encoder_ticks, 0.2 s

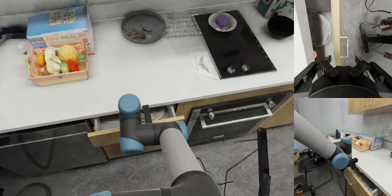R joints -203 -77 124 -141 -89 83, 494 -65 -38, 7 -2 -100, -96 29 -7, 85. Camera 129 55 891, 45 -24 -86, -47 -88 0
-266,1173,3458,446,1030,2996,85

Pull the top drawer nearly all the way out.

-267,1187,3464,434,1030,2995,85
